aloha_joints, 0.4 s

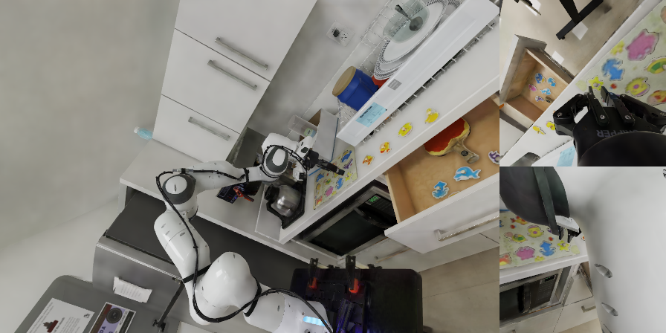R joints 36 37 -35 -118 17 145 24, 574 -19 49, -5 -16 -99, 54 82 -16, 26. Camera -26 -774 567, 49 86 -16, 31 -34 -89
[0.630, 0.643, -0.614, -2.063, 0.303, 2.534, 0.411, 0.29]

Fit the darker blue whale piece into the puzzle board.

[0.590, 0.582, -0.623, -2.118, 0.274, 2.552, 0.320, 0.37]
